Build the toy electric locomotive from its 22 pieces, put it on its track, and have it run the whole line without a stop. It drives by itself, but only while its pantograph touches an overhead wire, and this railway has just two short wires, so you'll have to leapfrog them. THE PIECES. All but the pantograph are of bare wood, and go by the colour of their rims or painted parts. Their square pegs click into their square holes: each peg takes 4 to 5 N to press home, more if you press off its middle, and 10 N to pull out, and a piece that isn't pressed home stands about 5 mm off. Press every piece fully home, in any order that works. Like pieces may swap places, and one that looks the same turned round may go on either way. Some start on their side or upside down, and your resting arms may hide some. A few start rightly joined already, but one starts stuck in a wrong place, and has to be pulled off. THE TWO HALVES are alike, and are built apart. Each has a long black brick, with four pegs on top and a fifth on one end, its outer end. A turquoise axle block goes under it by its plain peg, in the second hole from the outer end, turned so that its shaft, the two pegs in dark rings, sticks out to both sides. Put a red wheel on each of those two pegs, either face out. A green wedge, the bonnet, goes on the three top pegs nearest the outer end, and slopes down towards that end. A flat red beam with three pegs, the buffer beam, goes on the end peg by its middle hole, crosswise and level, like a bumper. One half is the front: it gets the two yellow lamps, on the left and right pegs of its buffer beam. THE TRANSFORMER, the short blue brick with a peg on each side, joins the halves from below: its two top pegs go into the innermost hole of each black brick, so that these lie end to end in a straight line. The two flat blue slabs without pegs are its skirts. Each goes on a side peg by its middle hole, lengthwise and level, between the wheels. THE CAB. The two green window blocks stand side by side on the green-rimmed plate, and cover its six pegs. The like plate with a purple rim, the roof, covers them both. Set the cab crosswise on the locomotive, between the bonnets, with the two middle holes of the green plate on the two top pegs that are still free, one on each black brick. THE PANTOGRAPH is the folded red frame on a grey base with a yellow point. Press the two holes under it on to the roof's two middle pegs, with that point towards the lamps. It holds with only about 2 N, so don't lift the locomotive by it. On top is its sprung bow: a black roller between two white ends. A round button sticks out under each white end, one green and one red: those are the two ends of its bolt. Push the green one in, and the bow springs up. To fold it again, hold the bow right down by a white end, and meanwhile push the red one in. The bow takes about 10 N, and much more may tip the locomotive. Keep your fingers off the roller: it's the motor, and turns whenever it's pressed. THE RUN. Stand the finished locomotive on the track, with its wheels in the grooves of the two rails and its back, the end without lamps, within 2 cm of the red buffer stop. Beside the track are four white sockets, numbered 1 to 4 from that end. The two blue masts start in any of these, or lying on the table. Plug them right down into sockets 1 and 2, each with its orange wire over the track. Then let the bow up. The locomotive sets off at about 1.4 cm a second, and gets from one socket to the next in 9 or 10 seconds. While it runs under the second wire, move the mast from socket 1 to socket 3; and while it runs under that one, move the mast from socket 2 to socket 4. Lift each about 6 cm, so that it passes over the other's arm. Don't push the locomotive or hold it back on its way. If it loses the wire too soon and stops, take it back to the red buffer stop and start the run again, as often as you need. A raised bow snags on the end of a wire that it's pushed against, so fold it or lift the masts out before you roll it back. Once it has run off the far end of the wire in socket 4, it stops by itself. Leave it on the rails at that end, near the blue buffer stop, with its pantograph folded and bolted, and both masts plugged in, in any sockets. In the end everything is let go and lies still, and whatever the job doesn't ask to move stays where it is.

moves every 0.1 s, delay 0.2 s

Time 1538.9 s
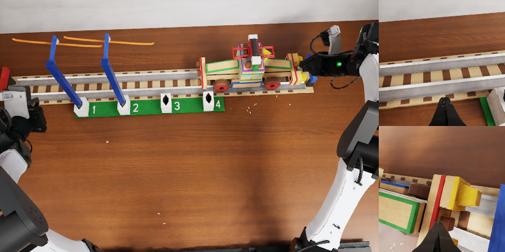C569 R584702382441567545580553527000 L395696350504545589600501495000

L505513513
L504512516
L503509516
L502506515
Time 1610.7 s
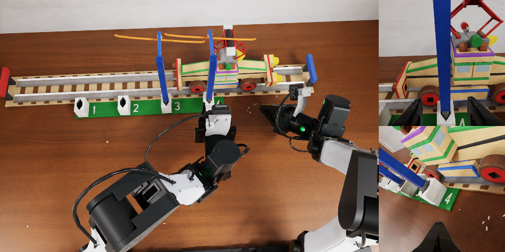C569 R550700346425532558562562547000 L516688342496510599600501504040

hold
hold
hold
hold
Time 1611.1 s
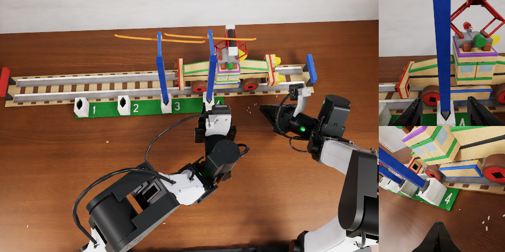C569 R550700346425532558562562547000 L516688342496510599600501504040

hold
hold
hold
hold
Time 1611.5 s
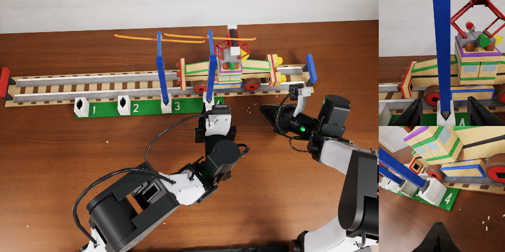C569 R550700346425532558562562547000 L516688342496510599600501504040

hold
hold
hold
hold
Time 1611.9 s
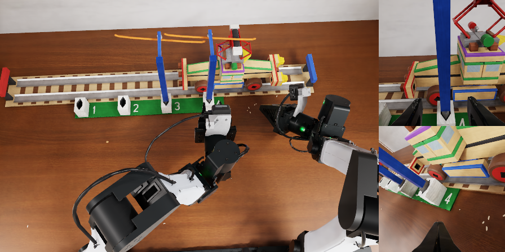C569 R550700346425532558562562547000 L516688342496510599600501504040

hold
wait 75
R502498502499501500500 L502498502500501500488
R503497504 L505497504500502500488
R505493510498503501500 L509494507501504500494
